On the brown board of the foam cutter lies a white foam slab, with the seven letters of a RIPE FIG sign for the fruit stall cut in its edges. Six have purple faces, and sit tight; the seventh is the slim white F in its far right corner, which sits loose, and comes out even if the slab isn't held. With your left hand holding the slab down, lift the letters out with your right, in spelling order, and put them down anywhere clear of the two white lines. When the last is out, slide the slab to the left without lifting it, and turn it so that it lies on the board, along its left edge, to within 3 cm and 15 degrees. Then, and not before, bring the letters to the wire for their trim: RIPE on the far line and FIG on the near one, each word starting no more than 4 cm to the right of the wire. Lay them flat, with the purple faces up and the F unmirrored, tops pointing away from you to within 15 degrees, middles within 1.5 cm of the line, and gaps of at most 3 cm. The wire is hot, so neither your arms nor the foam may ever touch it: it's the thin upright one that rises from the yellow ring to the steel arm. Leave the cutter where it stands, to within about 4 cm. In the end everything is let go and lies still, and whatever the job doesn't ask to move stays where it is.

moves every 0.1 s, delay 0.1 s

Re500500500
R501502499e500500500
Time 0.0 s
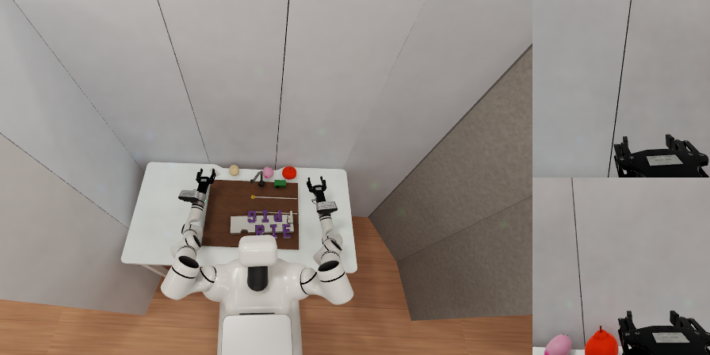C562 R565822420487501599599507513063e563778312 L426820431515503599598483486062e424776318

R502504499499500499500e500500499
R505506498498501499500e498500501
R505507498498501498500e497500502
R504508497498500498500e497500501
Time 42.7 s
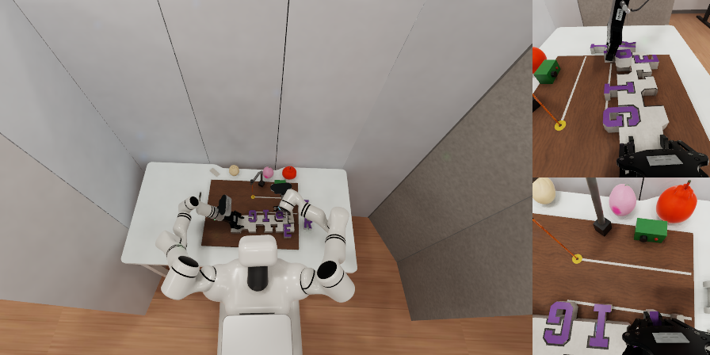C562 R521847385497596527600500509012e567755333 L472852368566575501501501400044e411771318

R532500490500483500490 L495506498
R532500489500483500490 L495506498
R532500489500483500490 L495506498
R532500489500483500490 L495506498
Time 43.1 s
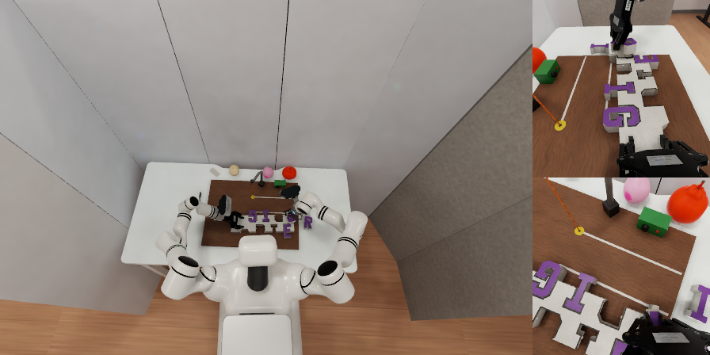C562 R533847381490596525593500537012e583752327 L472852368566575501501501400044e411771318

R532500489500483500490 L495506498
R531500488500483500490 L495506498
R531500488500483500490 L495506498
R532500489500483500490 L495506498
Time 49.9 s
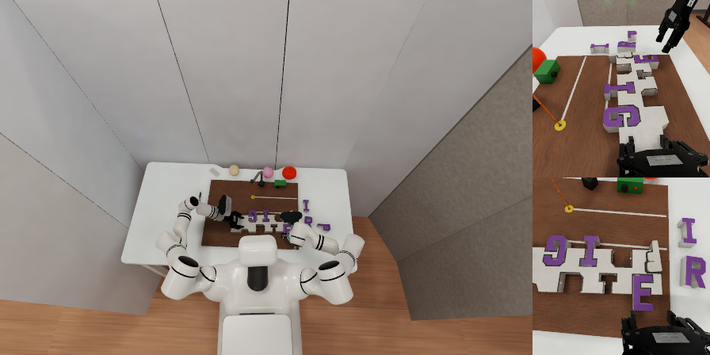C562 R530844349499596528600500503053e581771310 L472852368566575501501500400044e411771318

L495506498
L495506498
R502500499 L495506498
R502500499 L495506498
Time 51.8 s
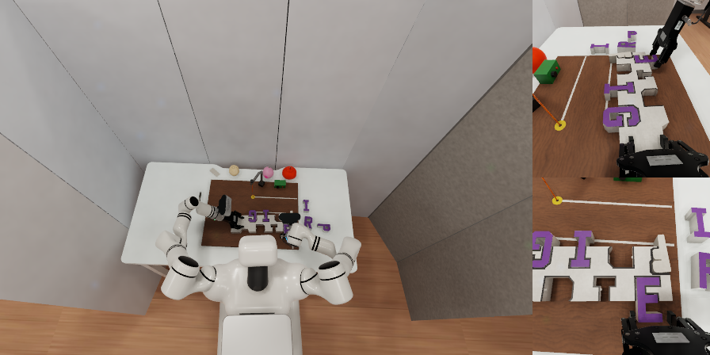C562 R530856352500596528600500501053e579773308 L472852368566575501501500400044e411771318

R499506502 L495507498
R499503501500500500472 L495507498
R499501500500500500472 L495507498
R499500500500500500482 L495507498
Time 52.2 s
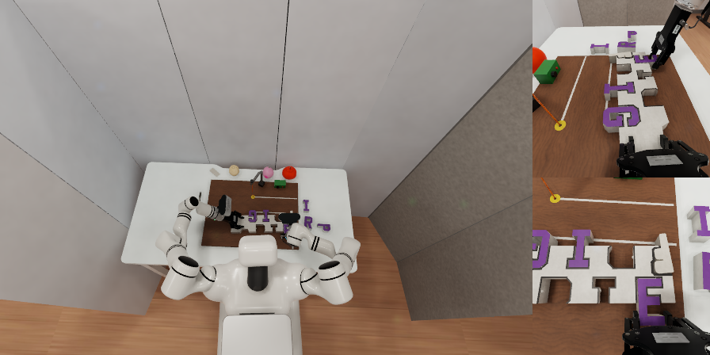C562 R530857352500596528600500501040e579774308 L472852368566575501501500400044e411771318

R501500500500500500490 L495507498
R501500500500500500490 L495507498
R501500500500500500490 L495507498
L495507498
L495507498
L495507498
L495507498
L495507498
L495507498
L495507498
L495507498
R500499500 L495507498
R500497501 L495507498
R500494501 L495507498
R500492502 L495507498
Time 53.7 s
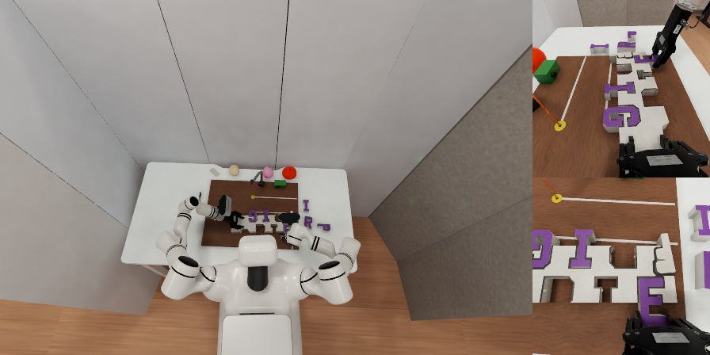C562 R529857352499596527600501501036e579774308 L472851368566575501501500400044e411771318

R500493502 L495507498
R500492502 L494508498
R500491503 L494508498
R500492503 L494508498
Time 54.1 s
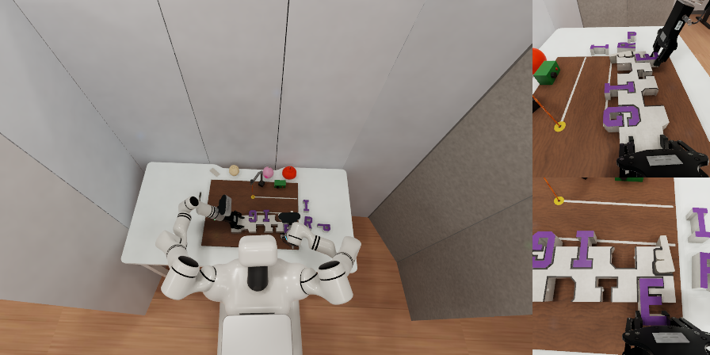C562 R530855352499596527600500501036e579773309 L472851368566575501501500400044e411771318

R500500500500500500490 L494508498
R500500500 L494508498
L494508498
L493508498
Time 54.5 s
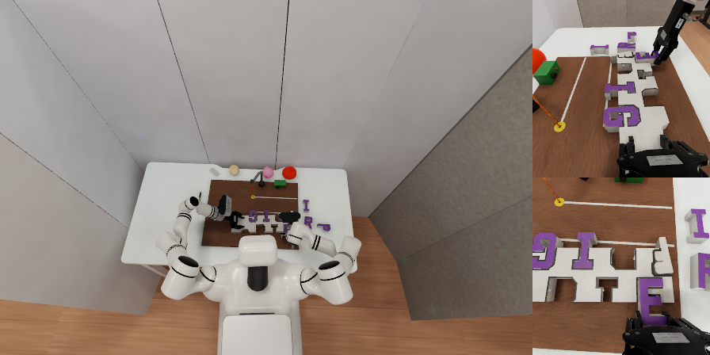C562 R530854352499596527600500501036e580773309 L472851368566575501501500400044e412771318

L493508498
R499499502 L493508498
R499499503 L493508499
R499496503 L493508499
R499493503 L493508498
R499492503 L493508498
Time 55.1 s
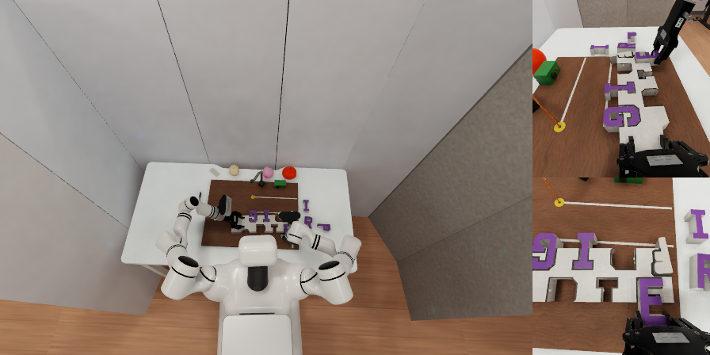C562 R530853352499596526600500501036e579773310 L473851368566575501501500400044e412771318

R499492503 L493508498
R499494503 L493508498
R498494503 L493508498
R498492503 L493508498
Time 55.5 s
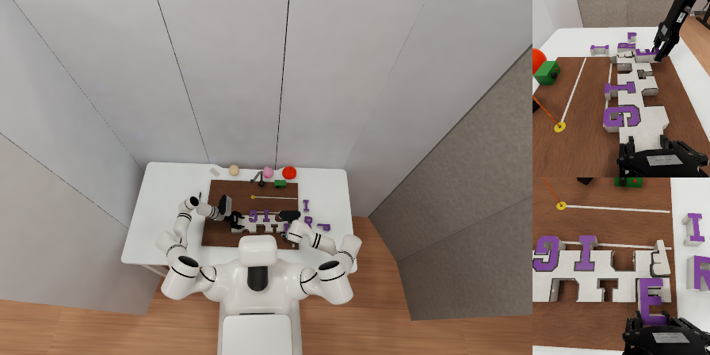C562 R530850352500597526600500501036e580772311 L473851368566575501501500400044e412771318

R498493502 L493508498
R498495500 L494507498
R498494500 L494507498
R497495501 L493507498
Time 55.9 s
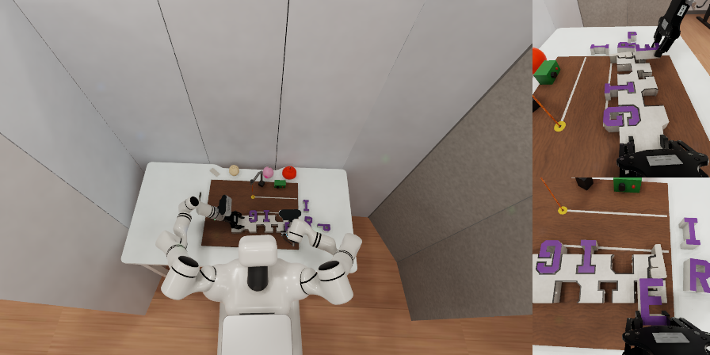C562 R530848352500596527600500501036e580771311 L472852368566575501501500400044e412771318

R497498500 L493507498
R497500500 L494507498
R497500500 L494507498
R497500500 L493507498
R497500500 L493507498
R497500500 L494507498
R498500500 L494507498
L493507498
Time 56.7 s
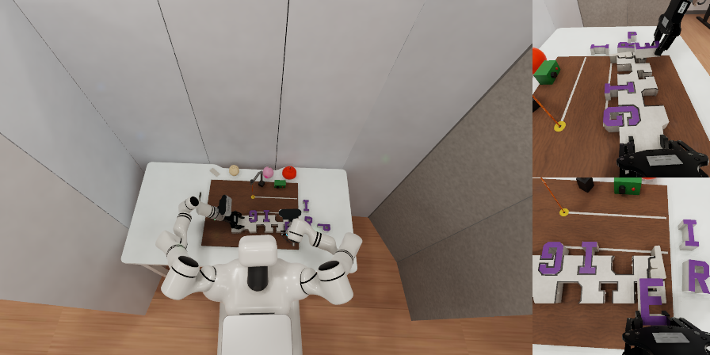C562 R530847353500596527600500501036e580771312 L472852368566575501501500400044e412771318

L493507498
L494507498
L494507498
R510500508 L493507498
R521500516 L493507498
R532500521 L494507498
R533500520500502499490 L494507498
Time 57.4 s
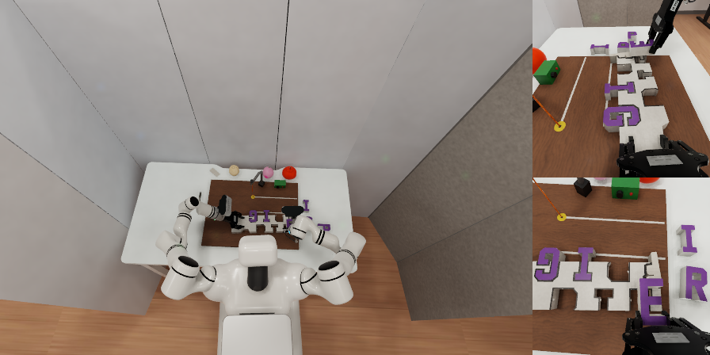C562 R534847357498596527600501502036e583769312 L472852368566575501501500400044e412771318

R533500521 L493507498
R533500521500502499490 L493507498
R533500520 L494507498
R532499520501502499490 L494507498
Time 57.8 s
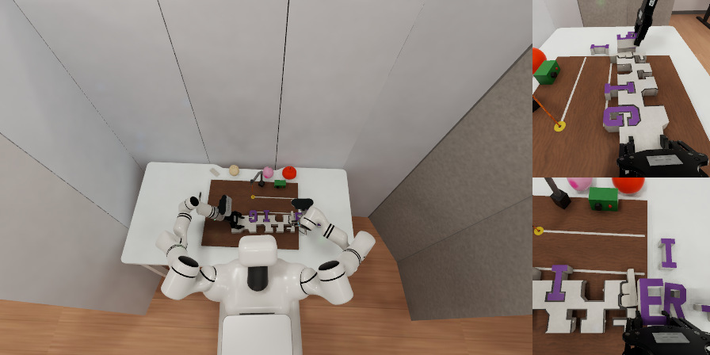C562 R544847365499596527600501501036e589764312 L472852368566575501501500400044e412771318

R532499521 L493507498
R532500521 L493507498
R532499521500502499490 L494507498
R531498522 L494507498
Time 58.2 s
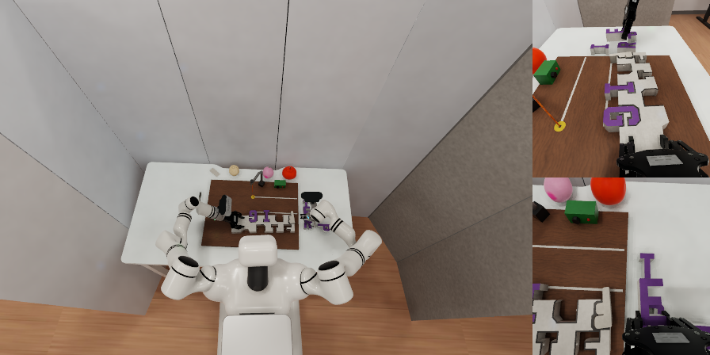C562 R557847375500596527600501500036e593760312 L472852368566575501501500400044e412771318

R530498522500502499490 L493507498
R530498522 L493507498
R528501520501502500490 L494507498
R526505519 L494507498
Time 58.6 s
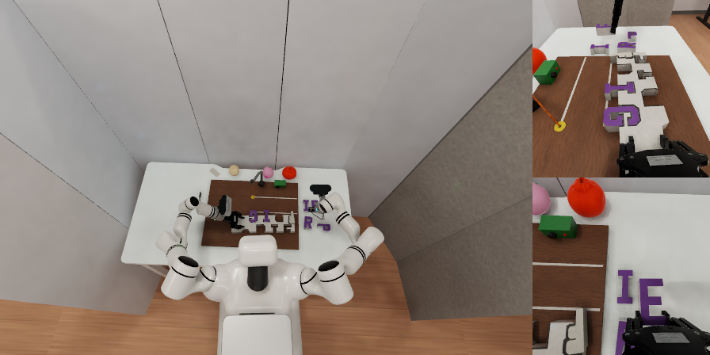C562 R566847383500596527600500499036e594756314 L472852368566575501501500400044e412771318

R517514511 L493507498
R506519506 L493507498
R500520500500501500490 L494507498
R500514500 L494507498
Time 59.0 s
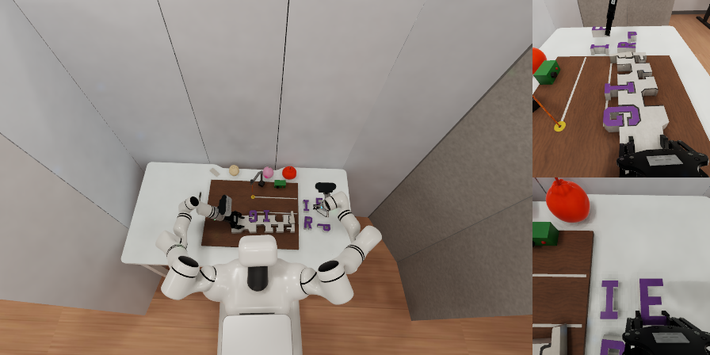C562 R573852388501596528600500497036e592757316 L472852368566575501501500400044e412771318

R500512500 L493507498
R500511500 L493507498
R500509499 L494507498
R500508500 L494507498
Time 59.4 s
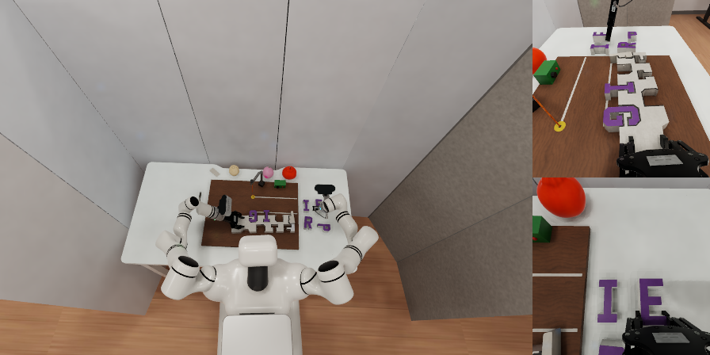C562 R574857388501596528600500496036e590760316 L472852368566575501501500400044e412771318

R501508500 L493507498
R500508499 L493507498
R500508500 L494507498
R500505500 L494507498
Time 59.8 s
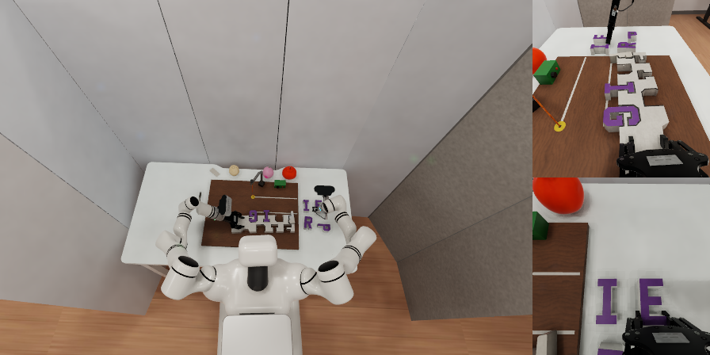C562 R574860388501596528600500496036e588761316 L472852368566575501501500400044e412771318

R500502500499500500514 L493507498
R500501500500500500509 L493507498
R500501500500500500505e498504498 L494507498
R500501499 L494507498
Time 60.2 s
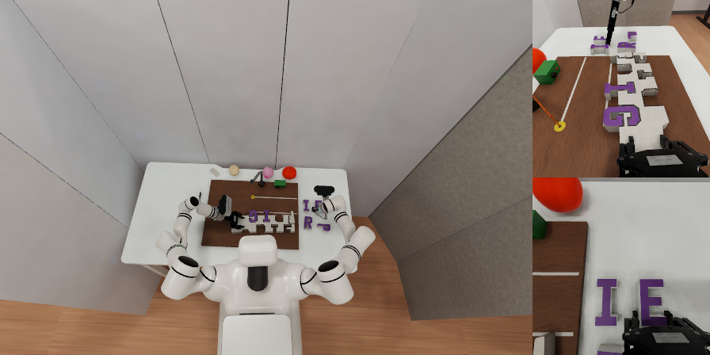C562 R574861389501596528600500496045e588761316 L472852368566575501501500400044e412771318

R500502497 L493507498
L493507498
L494507498
L494507498
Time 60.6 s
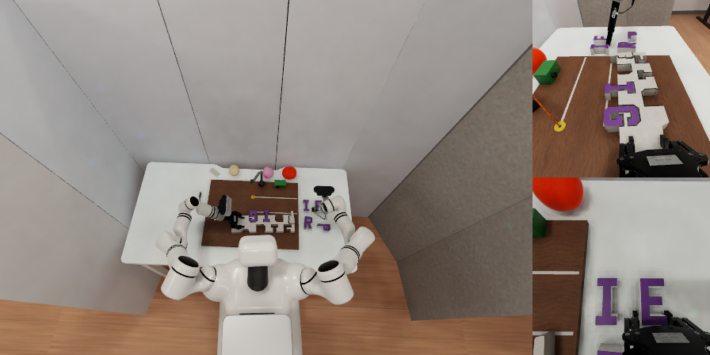C562 R574861388501596528600500496045e587762316 L472852368566575501501500400044e412771318

L493507498
L493507498
L494507498
L494507498
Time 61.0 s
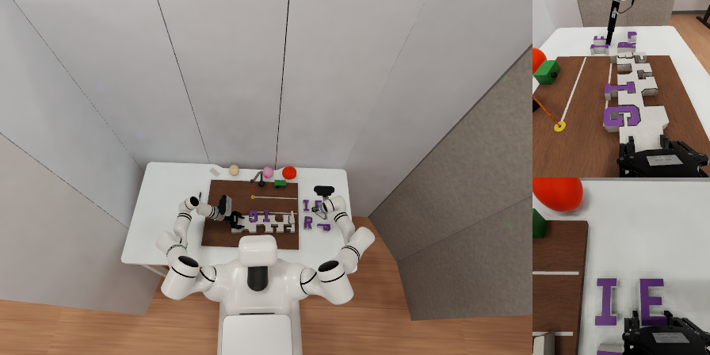C562 R574861389501596528600500496045e588762316 L472852368566575501501500400044e412771318

L493507498
L493507498
R500483500 L494507498
R500465500501500500500 L494507498
R494462501504499499500 L493507498
R487470497505498499500 L493507498
R478484493504498499486 L494507498
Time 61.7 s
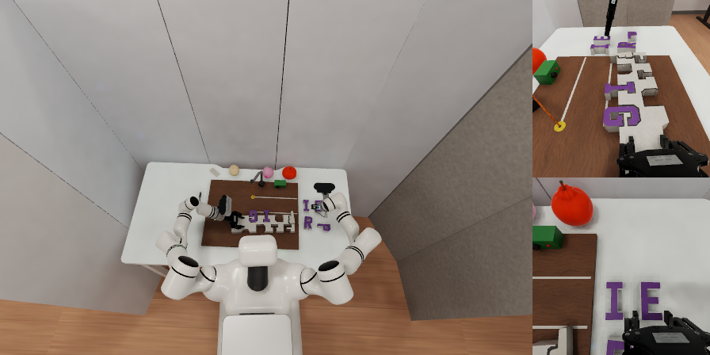C562 R570849388500595531600501496045e592759314 L472852368566575501501500400044e412771318

R475494492503499499486 L494507498
R469499492502498499491 L493507498
R467499493503498500500 L493507498
R466498494503498500500 L494507498
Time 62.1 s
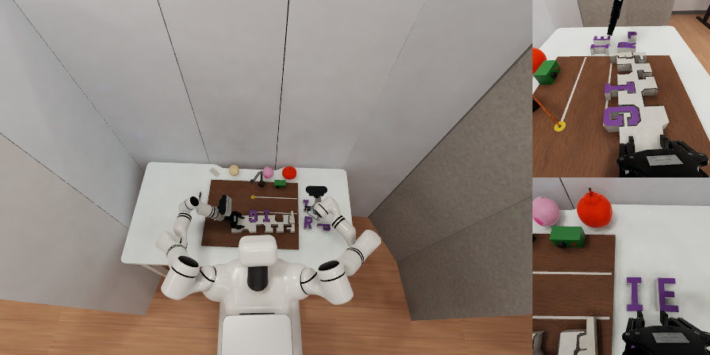C562 R560846385501594535600500497031e591761312 L472852368566575501501500400044e412771318

R467499493503498500500 L494507498
R478499496 L493507498
R481499496 L493507498
R482499495502499499500 L494507498
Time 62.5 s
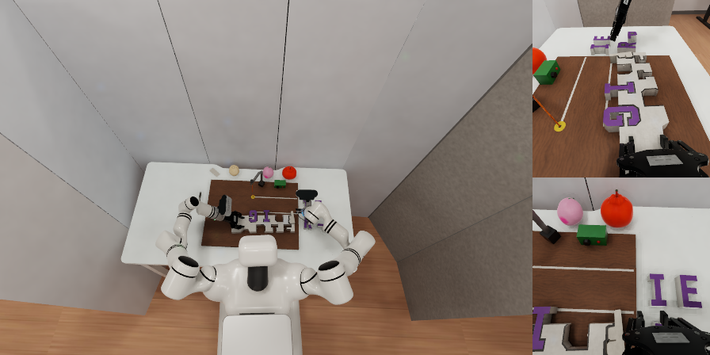C562 R549845382501592539600500499031e587765312 L472852368566575501501500400044e412771318

R477499496502498500500e489510499 L494507498
R486499497 L493507498
R489500497 L493507498
R490500498501500500500 L494507498
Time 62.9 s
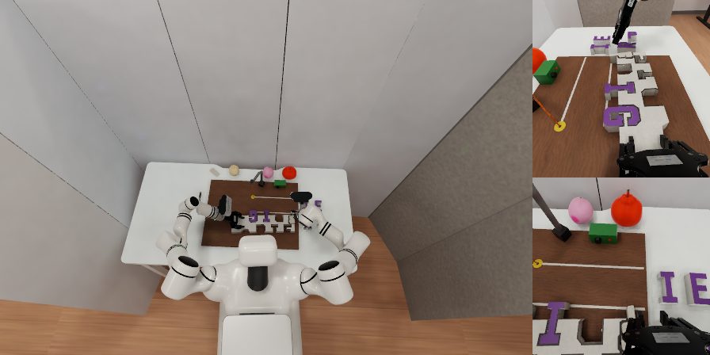C562 R543845381501592540600500500031e584767313 L472852368566575501501500400044e412771318

R488499498 L494507498
R490499498501499500500 L493507498
R491499499 L493507498
R492500498 L494507498
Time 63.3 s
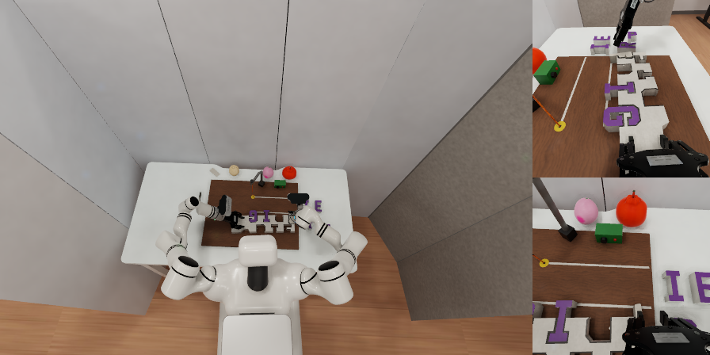C562 R540845380501591541600499500031e582769313 L472852368566575501501500400044e412771318

R491499499501499500500 L494507498
R492499499 L493507498
R495500499 L493507498
L494507498
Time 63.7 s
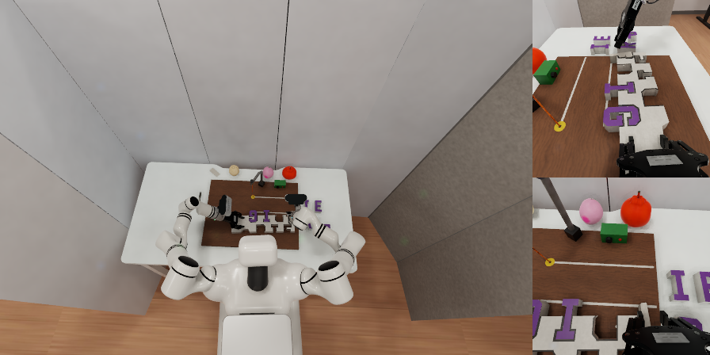C562 R537845379500591542600500500031e581769313 L472852368566575501501500400044e412771318

L494507498
L493507498
L493507498
L494507498
L494507498
L493507498
R500509505 L493507498
R500517508 L494507498
R501517507 L494507498
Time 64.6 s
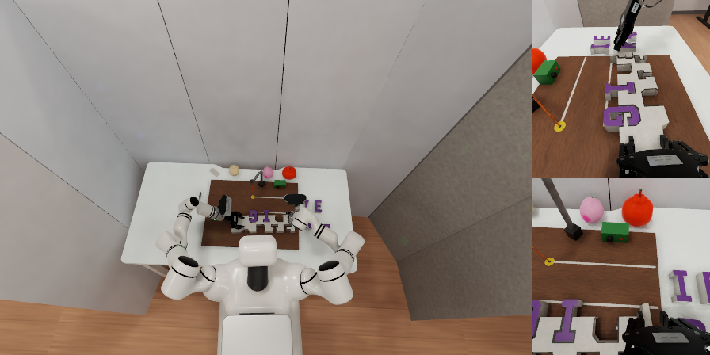C562 R537847380500591542600499501031e580770313 L472852368566575501501500400044e412771318

R499514506 L493507498
R500512506 L493507498
R499510505 L494507498
R500508504 L494507498
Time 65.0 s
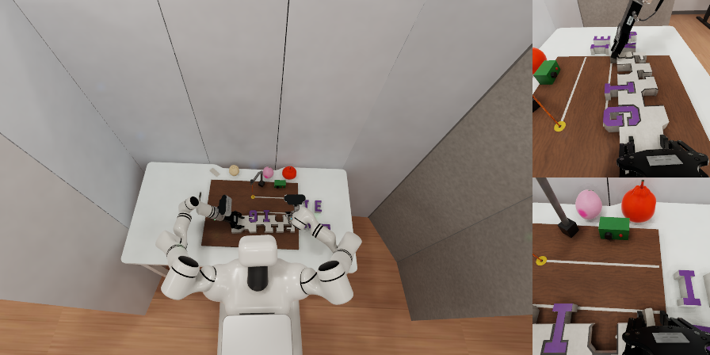C562 R537853383500591542600500501031e578771313 L472852368566575501501500400044e412771318

R499507504 L493507498
R500505503 L493507498
R500505503 L494507498
R500506503 L494507498
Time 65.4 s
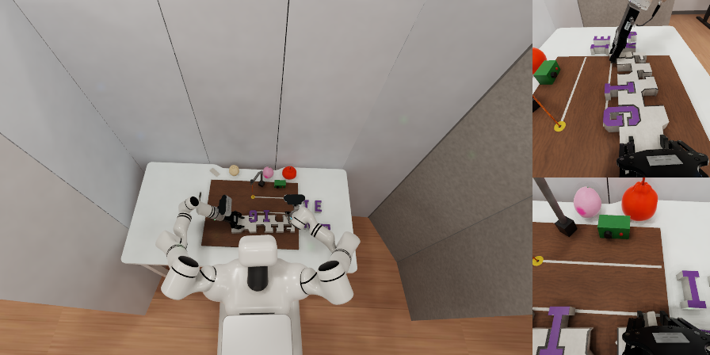C562 R537856384500591542600500501031e577772313 L472852368566575501501500400044e412771318

R500505503 L493507498
R500502502500500500469 L493507498
R500501501500500500469 L494507498
R500500500500500500483 L494507498
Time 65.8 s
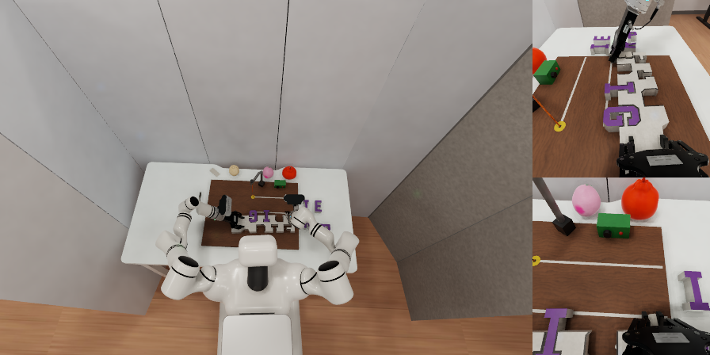C562 R537857385500591542600499501013e576772313 L472852368566575501501500400044e412771318

R500500500501500500492 L493507498
R500500501501500500492 L493507498
R500501500500500501492 L494507498
L494507498
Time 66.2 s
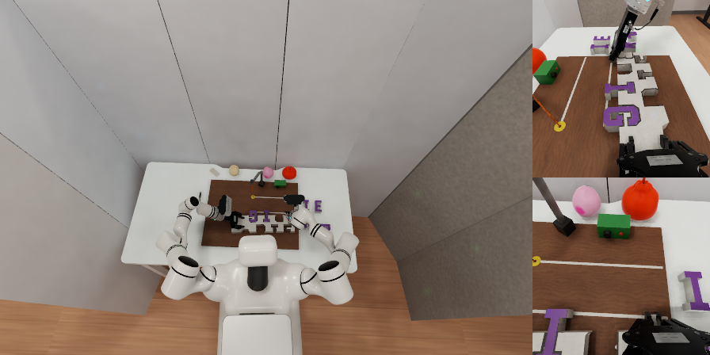C562 R537857385500590543600500501009e576772313 L472852368566575501501500400044e412771318

L493507498
L493507498
L494507498
L494507498
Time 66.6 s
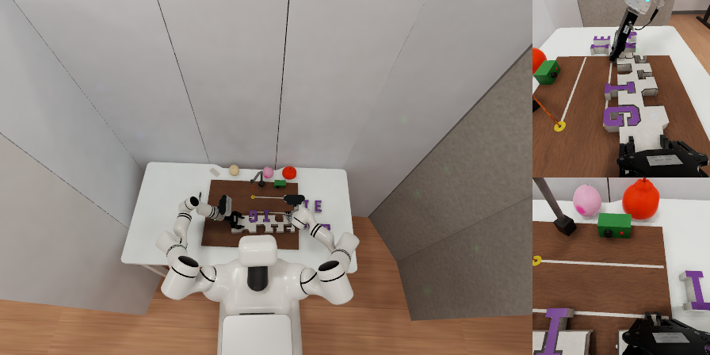C562 R537857385500591542600500501009e576772313 L472852368566575501501500400044e412771318

L493507498
L493507498
L494507498
R500498500 L494507498
R500496500 L493507498
R501495499 L493507498
R500494499 L494507498
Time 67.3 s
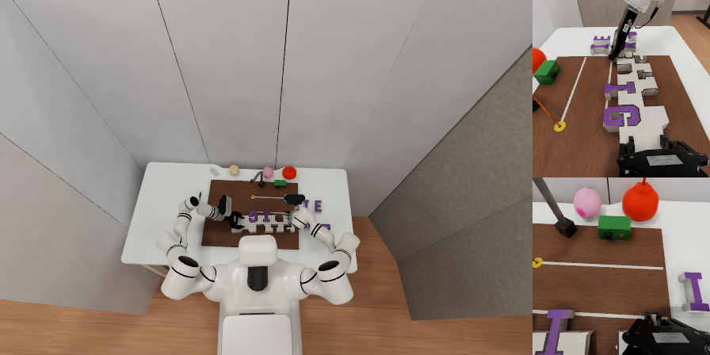C562 R537856385499590543600500501009e577772313 L472852368566575501501500400044e412771318

R500494500 L494507498
R500494500 L493507498
R501493500 L493507498
R500494500 L494507498
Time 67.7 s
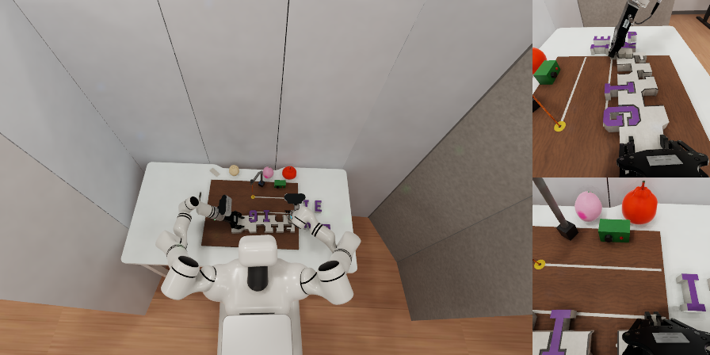C562 R537854385499590543600501501009e577771313 L472852368566575501501500400044e412771318

R500494500 L494507498
R500493499 L493507498
R500494500 L493507498
R500494500 L494507498
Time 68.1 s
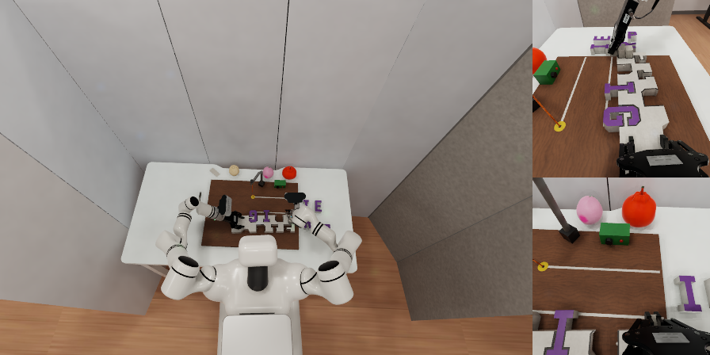C562 R537851385499590543600500501009e578770314 L472852368566575501501500400044e412771318

R500493499 L494507498
R500494500 L493507498
R501494500 L493507498
R501493500 L494507498
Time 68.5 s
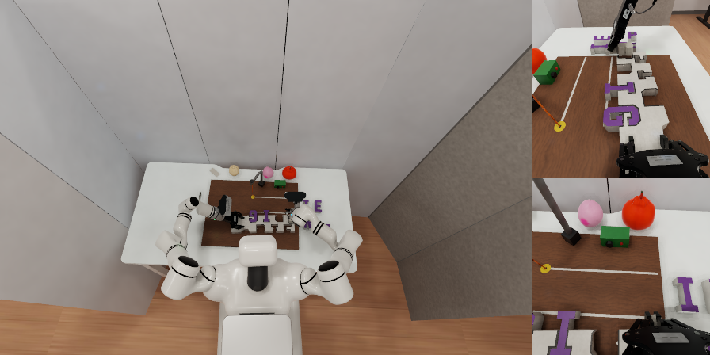C562 R537849385499590543600501501009e579769315 L472852368566575501501500400044e412771318

R500494500 L494507498
R500497499 L493507498
L493507498
L494507498
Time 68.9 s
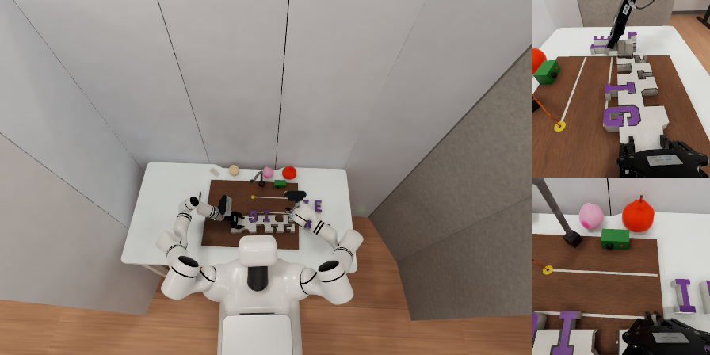C562 R537847385499590543600500501009e579769315 L472852368566575501501500400044e412771318

L494507498
L493507498
L493507498
L494507498
L494507498
R501500493500508499492 L493507498
R502500485500516499492 L493507498
R496501479499517500492 L494507498
R497501478499518501492 L494507498
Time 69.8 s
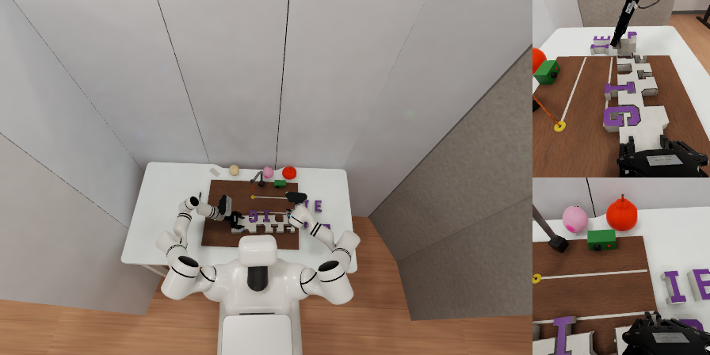C562 R539846381507590542599499484009e576771314 L472852368566575501501500400044e412771318

R497501479500518501492 L493507498
R497501480500518500492 L493507498
R497501479499518500492 L494507498
R497501479499518500492 L494507498
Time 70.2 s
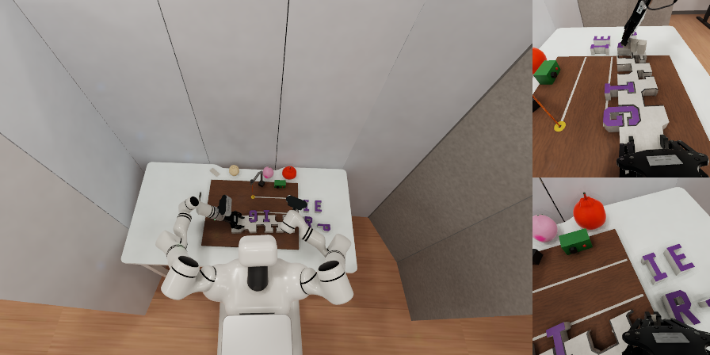C562 R540846373519590539590500456009e568776312 L472852368566575501501500400044e412771318

R498501480500518500492 L493507498
R497501480500518501492e486501505 L493507498
R498501480499518501492e488498507 L494507498
R500499482499517499492 L494507498
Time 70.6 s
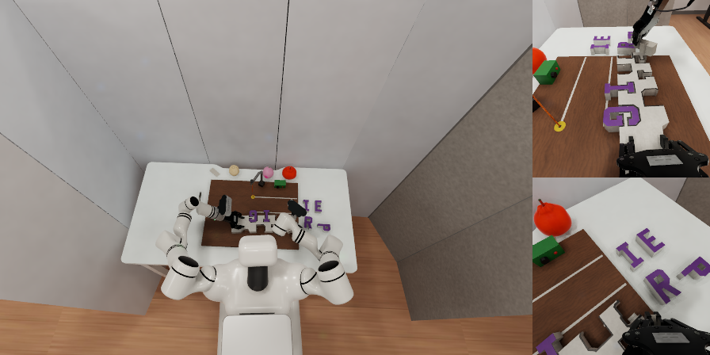C562 R541846365528590532574501432009e561778312 L472852368566575501501500400044e412771318

R499500481499518500492 L493507498
R497501480499517500492 L493507498
R498501480500518500492e490497506 L494507498
R497500480500518500492e493495508 L494507498
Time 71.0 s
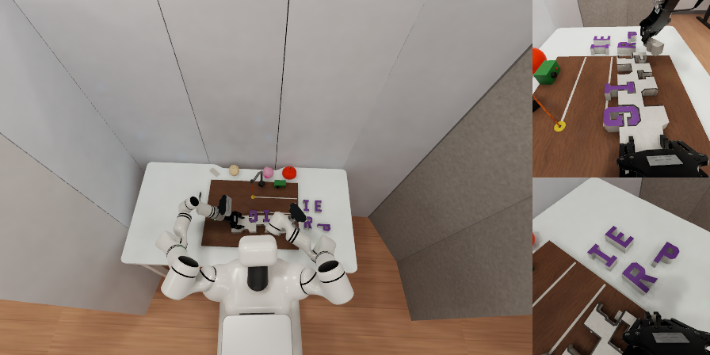C562 R542846358536590524555500417009e555779312 L472852368566575501501500400044e412771318

R501499482499517499492 L493507498
R501500481499518500492 L493507498
R499505483499518500492 L494507498
R499510486500518500492e494496506 L494507498
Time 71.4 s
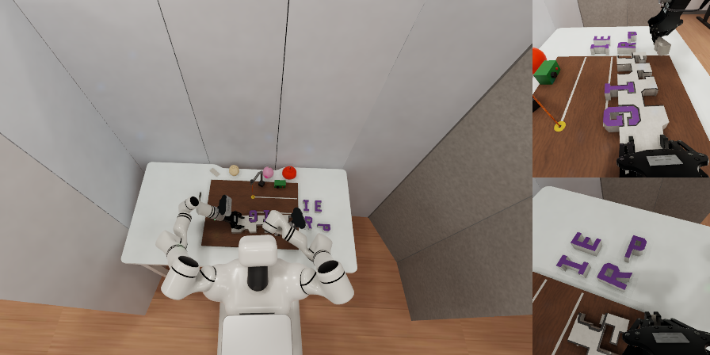C562 R543846350541590513529500404009e551778313 L472852368566575501501500400044e412771318

R497514490500517500492e496494508 L493507498
R500513495499514500492 L493507498
R499510497500510500492 L494507498
R497509497500505501492 L494507498
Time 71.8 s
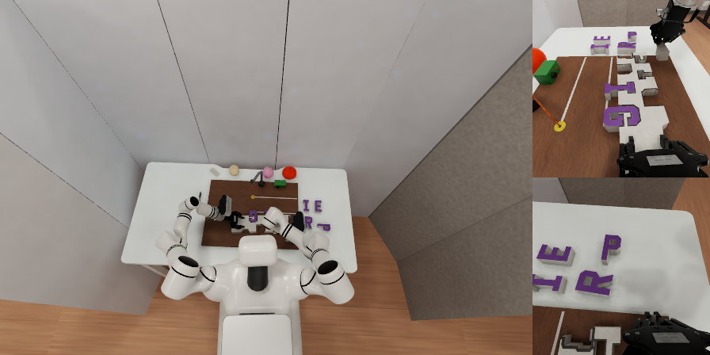C562 R543851346543590501503500400009e549777315 L472852368566575501501500400044e412771318

R497509499e503495508 L493507498
R499509499500502500492e505493510 L493507498
R502507502 L494507498
R501507501500501500492 L494507498
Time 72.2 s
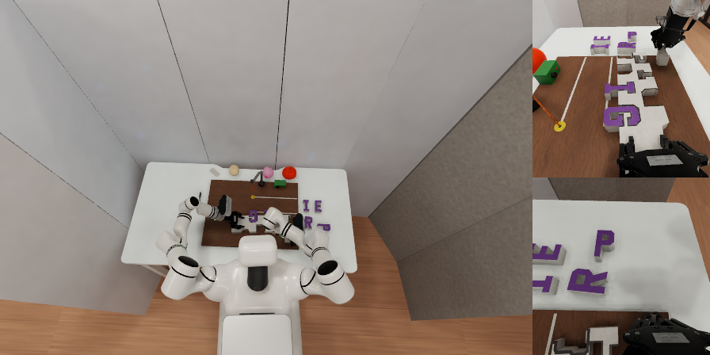C562 R542854344542591499497500400009e549775317 L472852368566575501501500400044e412771318

R500507499500502500492 L493507498
R499505499e503493508 L493507498
R497502500500500500514e503493509 L494507498
R500499503500500500511 L494507498
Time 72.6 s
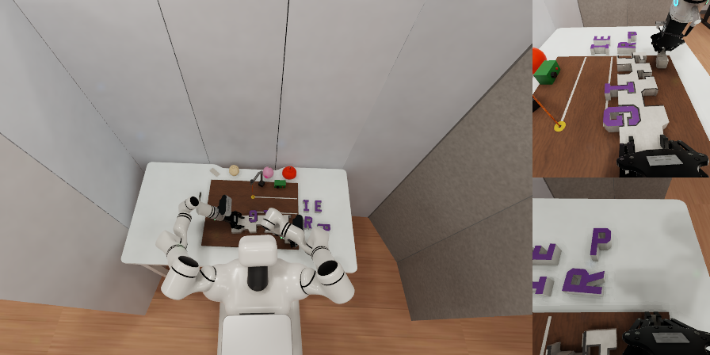C562 R542857344543590498495500400010e549774319 L472852368566575501501500400044e412771318

R501500501500500500508 L493507498
L493507498
L494507498
L494507498
L493507498
L493507498
L494507498
L494507498
L493507498
L493507498
L494507498
L494507498
R500487500500498500500 L493508498
R500474501500497500500 L493509498
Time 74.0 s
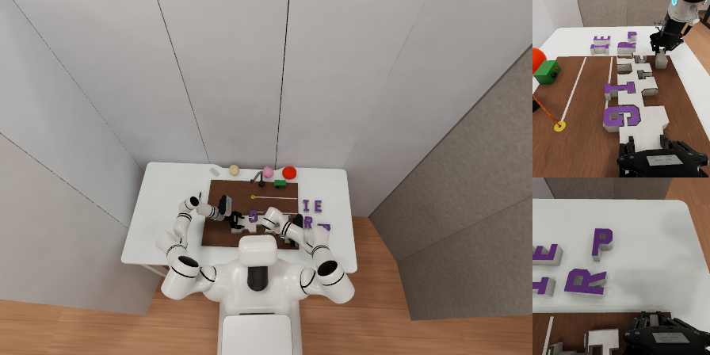C562 R542856344542591498496500400019e550773320 L472852368566575501501500400044e412771318

R499474504500490500500 L494509498
R496480507500484501500e512487513 L494508498
R491488509499482501500e508484516 L493508498
R490491517500481501500 L493509498
